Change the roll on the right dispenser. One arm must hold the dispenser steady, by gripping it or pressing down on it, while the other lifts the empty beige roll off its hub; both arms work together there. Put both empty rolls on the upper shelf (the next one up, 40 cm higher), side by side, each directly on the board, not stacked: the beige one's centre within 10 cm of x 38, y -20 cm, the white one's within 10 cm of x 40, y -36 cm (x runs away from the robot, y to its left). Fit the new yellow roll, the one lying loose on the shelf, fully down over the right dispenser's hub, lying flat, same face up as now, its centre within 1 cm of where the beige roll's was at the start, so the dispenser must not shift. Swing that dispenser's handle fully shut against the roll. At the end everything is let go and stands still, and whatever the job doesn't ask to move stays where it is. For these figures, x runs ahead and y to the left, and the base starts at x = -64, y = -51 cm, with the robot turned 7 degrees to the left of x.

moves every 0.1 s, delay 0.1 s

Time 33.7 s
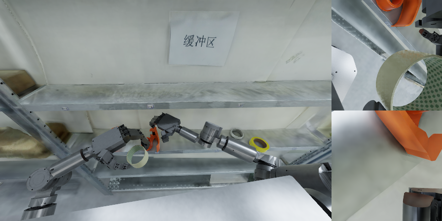C540 R496647363490598515539518410106e604619295 L468615307543587476553497585074e402635226 E492540

L500498499
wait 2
L503496502e503499503
L510487506501502500500e509498515
L518475510503504500500e516495530
L526464513504506501500e522489542
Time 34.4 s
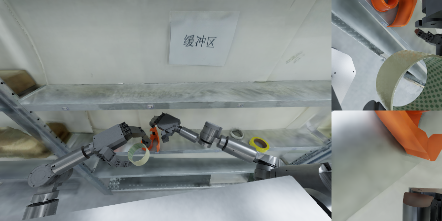C540 R496647363490598515539518410106e604619295 L471612309542588477555496584074e404634232 E492540

L533454513505507502500e527482552
L537447510506508504500e530474556
L539443503506509506500e532466556
L539441497506508507500e533459552
L537444490505507507500e531456543
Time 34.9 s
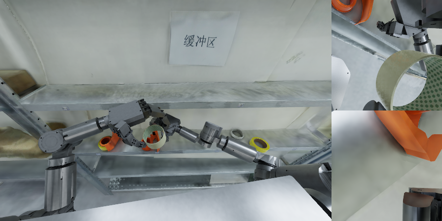C540 R496647363490598515539518410106e604619294 L490586313533592478567494574074e419622257 E492540

L533450485506506508500e528456535
L527460484506504508500e524460525
L520470486504502506500e518469516
L511482491502501503500e510481509
L504493497e504493503
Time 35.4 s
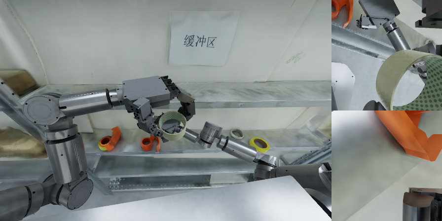C540 R496647363490598515539518410106e604619294 L504564305519597483573497568074e432602273 E492540

hold
hold
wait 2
L500498507500499500500e500497502
L499494528497494499500e502491505
L496489552494488498500e504484509
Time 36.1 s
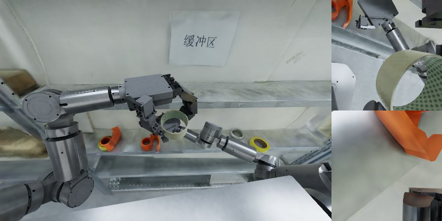C540 R496647363490598515539518410106e604619294 L505563308519597482572499570074e433600274 E492540

L493489570493484498500e505478512
L490491576492482498500e506474512
L488495573491483499500e507472512
L488500566491485501500e506471511
L490502553493487501500e505474508
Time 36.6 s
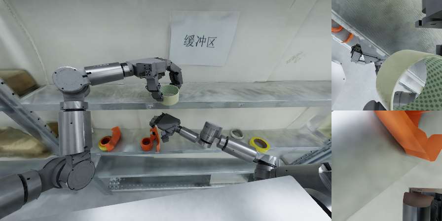C540 R496647363490598515539518410106e604619294 L501560345527593475548509587074e436588280 E492540

L493504537495491501500e504481505
L497503520497495501500e503488503
L499500507e501495501
hold
hold
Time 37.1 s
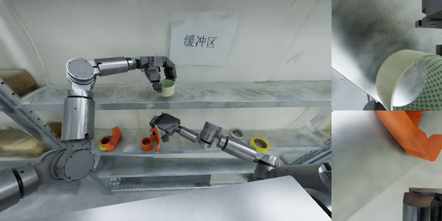C540 R496647363490598515539518410106e604619294 L498562359529592472537516591074e438581282 E492540

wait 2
L500506500
L500512500
L500513500
L501511500
L500508500500500500505
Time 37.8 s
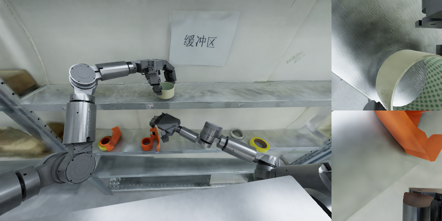C540 R496647363490598515539518410106e604619294 L498565359529591472537516592074e438583281 E492540

L500505500500500500505
L500502500500500500532
L500501500500500500532e495502502
L500501500500500500512e495501502
hold
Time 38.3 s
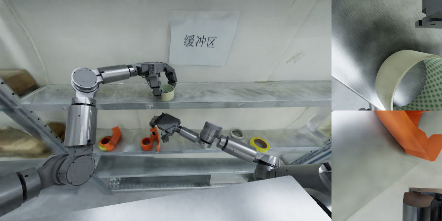C540 R496647363490598515539518410106e604619294 L498568359529592472537516592101e437585281 E492540

L500496500
L500492500
L500489500
L500487500
L500491500
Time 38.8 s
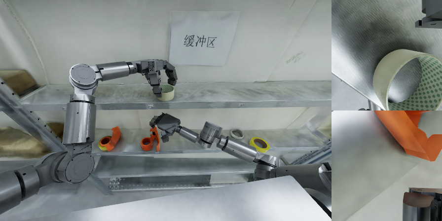C540 R496647363490598515539518410106e604619294 L498564359529592473537516592102e436583281 E492540

L500491500
L500488500
L500491500
L500491499
L500488499
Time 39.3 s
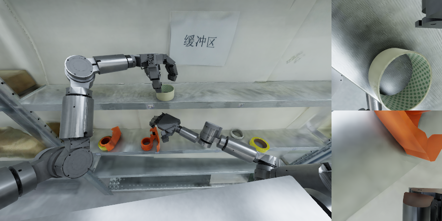C540 R496647363490598515539518410106e604619294 L498559359529592473537516592102e437579283 E492540

L500491500
L500497500
hold
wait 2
L498500497500501499500e497501501
L494499489499505498500e491505503
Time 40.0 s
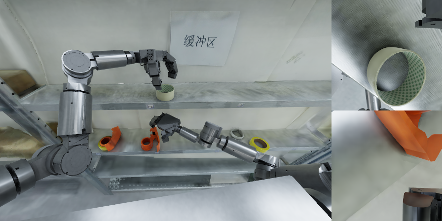C540 R496647363490598515539518410106e604619294 L498556359529592473537515592102e436578284 E492540

L489499477499509498500e484509505
L484500466499512498500e478515505
L481503458500514499500e475517504
L479508453501516500500e474518503
L480511454501515502500e476516502
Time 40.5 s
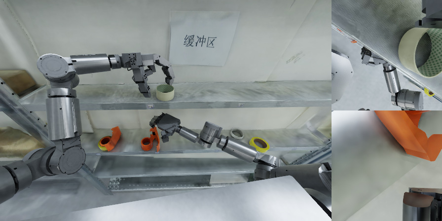C540 R496647363490598515539518410106e604619294 L490557342526590466556515582102e427583286 E492540

L484512461501512503500e480512501
L490508476501508502500e488507500
L496503491500503501500e496502500
hold
hold
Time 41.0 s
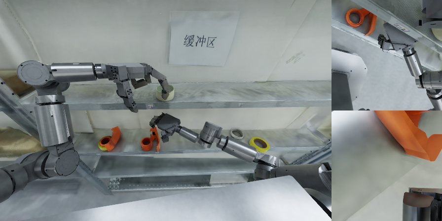C540 R496647363490598515539518410106e604619294 L485561328518591464567516572102e419589286 E492540

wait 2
Re499501498
R502501498500503499500e498505493
R506503496500507499500e497510487
R511504496501510498500e495515480
R517503496501513498500e494518474
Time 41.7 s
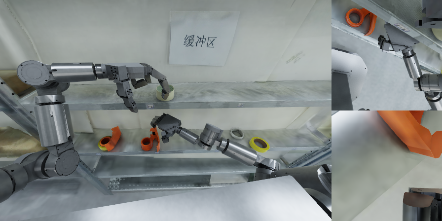C540 R498647363492598516533517407106e603622290 L485560328518591464567516572102e419589286 E492540

R524503495500516499500e493520469
R535503496498520498500e492520464
R546503495497523498500e491519460
R556505493495526499500e491517457
R567508489493529499500e491514455
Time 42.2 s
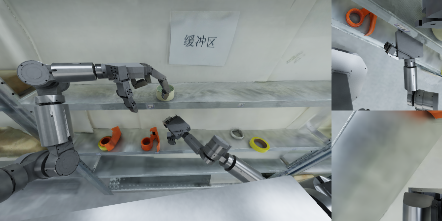C540 R517648360500599514497514401106e599632272 L485561328518591464567516572102e419589286 E492540

R575510482491531499500e491511455
R580514475490531499500e492508456
R579516468489530499500e493505457
R575517462488528499500e493502461
R566517461488525500500e494500466
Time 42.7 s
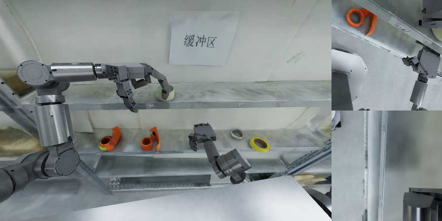C540 R558654348504600496443499418106e595637250 L485561328518591464567516572102e419589286 E492540

R553515463490521500500e495499473
R538511469492515499500e497498480
R522507481495508499500e498499488
R507503493498502500500e499499495
R501501498
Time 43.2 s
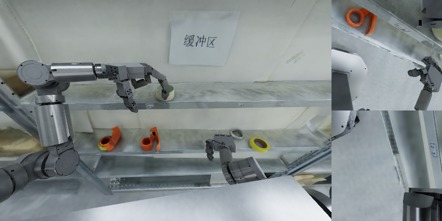C540 R579660334500598482421489439106e592637238 L485561328518591464567516572102e419589286 E492540

hold
hold
hold
hold
hold
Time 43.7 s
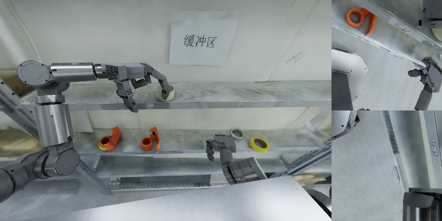C540 R580660334500598482421489439106e592637238 L484561328518591464567516572102e419589286 E492540

R502500502500501500500e499500502
R508500510502504500500e500500507
R515500520505508500500e502500514
R523500529508512500500e503500520
R531499536510514501500e503499524
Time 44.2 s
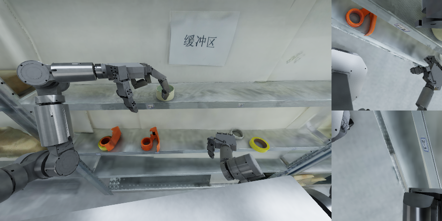C540 R584660340497599487416491446106e593637242 L484561328518591464567516572102e419589286 E492540

R539497541512516501500e504498527
R545495542513518502500e504497530
R550492541514519503500e503495531
R552490538514519503500e503494530
R553489534514518504500e503493529
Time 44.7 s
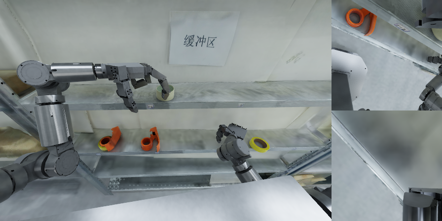C540 R608658361492599514403496475107e595635257 L484561328518591464567516572102e419589286 E492540

R552489529514517504500e503492526
R546490522512515504500e502492522
R537491517510512504500e501493519
R528493511508509503500e501494513
R516496506505505501500e501497507
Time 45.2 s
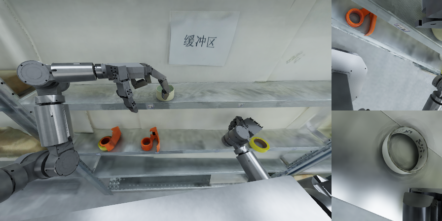C540 R632654374491592538401490502107e596632269 L484561328518591464567516572102e419589286 E492540

R506499502e500499502
hold
hold
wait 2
R502505501497500501500
R504510503494500501500
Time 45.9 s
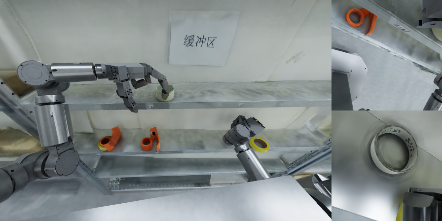C540 R635653375492591541401490505107e596631271 L484561328518591464567516572102e419589286 E492540

R503507503496500500500
R503507503496500500500
R504510503494500501500
R503506502496500501500
R502507502497500500500
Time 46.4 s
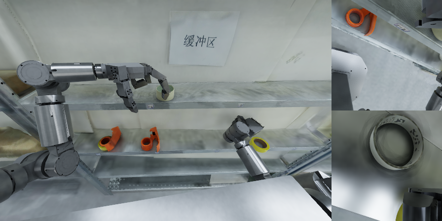C540 R637658376492594532401489506107e597629275 L484561328518591464567516572102e419589286 E492540

R503512503496500500500
R502507502
R501507501
R501511501499500500500
R500507500
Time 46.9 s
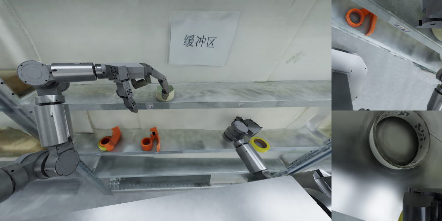C540 R638663377491596528401489506107e597628277 L484561328518591464567516572103e419589286 E492540

R500507500
R500512500
R500511500
R500508499
R500505500499500500473
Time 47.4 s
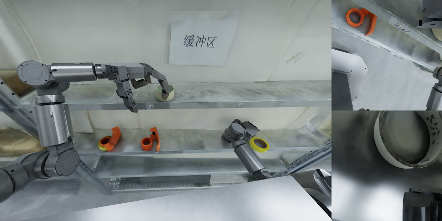C540 R638669377491596527401489506107e598628278 L484561328518591464567516572103e419589286 E492540

R500503500499500500473
R500501500500500500496
R500501500500500500492
hold
R501500500500500500505
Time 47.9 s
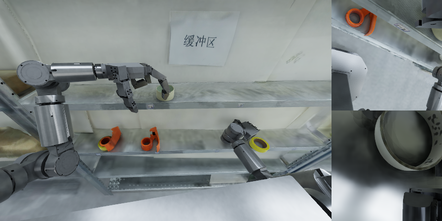C540 R638669378491596527401489506071e598628278 L484561328518591464567516572103e419589286 E492540

R501495500
R500491500
R500489500
R500487500
R500492500
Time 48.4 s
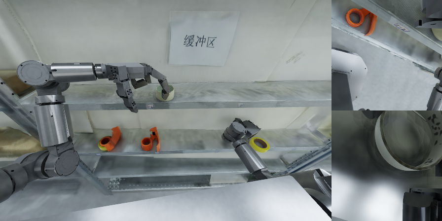C540 R638666378492596527401490506072e598628278 L484561328518591464567516572103e419589286 E492540

R500492500
R500488500
R500492500
R500492500
R500488500
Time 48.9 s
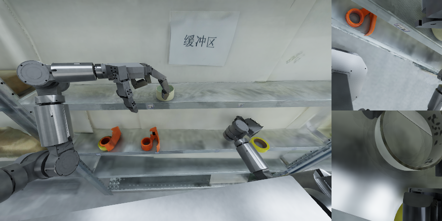C540 R639661377492596527401490506072e598628278 L484561328518591464567516572103e419589286 E492540

R499491500
R499498500
hold
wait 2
R501499500500499499500e502501498
R503497499501496496500e508504491
